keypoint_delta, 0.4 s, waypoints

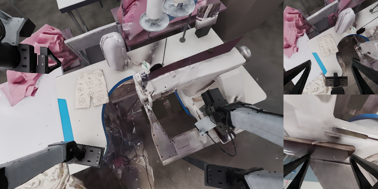R 314 649 111, 35 93 13, -55 9 83, 98. L -328 318 231, 5 90 44, 99 1 -13, 98. Camera 712, -6 94 34, 100 7 0

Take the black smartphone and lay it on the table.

R509465472435522469509498503
